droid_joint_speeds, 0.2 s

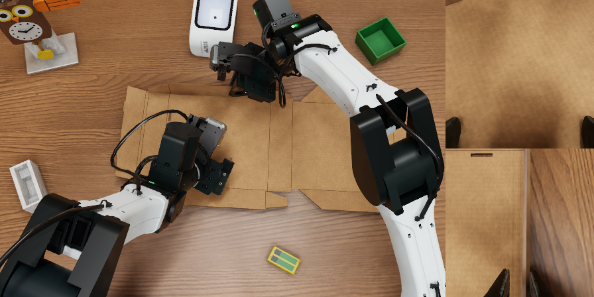R joints 24 140 114 -47 -32 -58, 453 44 43, 1 58 -81, 100 -6 -3, 14. L joints -23 98 31 16 4 6, 330 97 16, 56 -32 -77, -48 -88 2, 83. Camera 35 39 905, 32 3 -95, -1 -100 -4

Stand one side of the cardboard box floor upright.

[0.00, 0.02, 0.03, -0.02, 0.00, 0.00, 0.85, 0.00, 0.00, 0.00, 0.01, 0.00, 0.00, 0.13]
